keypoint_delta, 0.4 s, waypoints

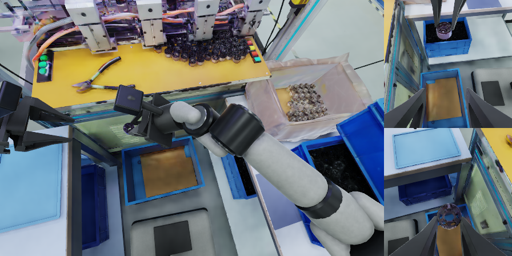R -100 390 160, -78 62 3, 4 0 100, 24. L -233 365 141, 80 59 10, 12 1 -99, 42. Camera 652, 8 92 39, 100 -9 0

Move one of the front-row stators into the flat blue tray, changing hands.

R470504501503499485495499476 L514517500507491495506491504
